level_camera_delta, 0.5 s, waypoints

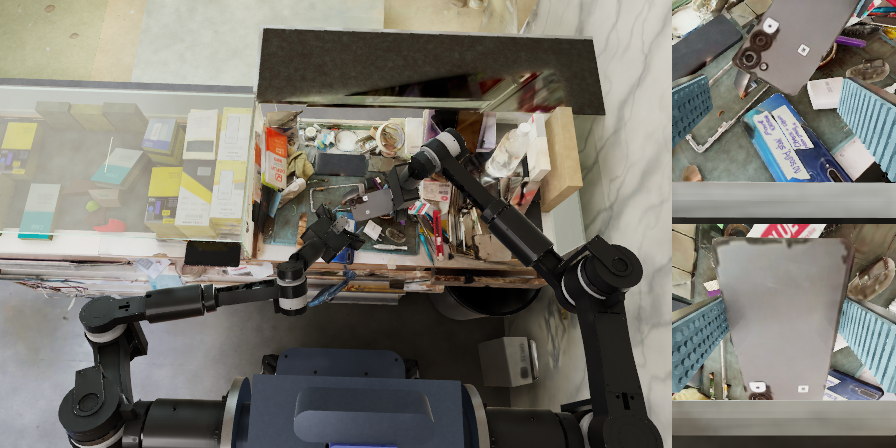R 167 1224 480, -7 99 16, 24 17 -96, 71. L 52 1206 419, 39 72 58, 73 14 -67, 81. Camera 1330, 1 95 32, 100 -1 0

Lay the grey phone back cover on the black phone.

R500500500500500500459 L525503538498557507503
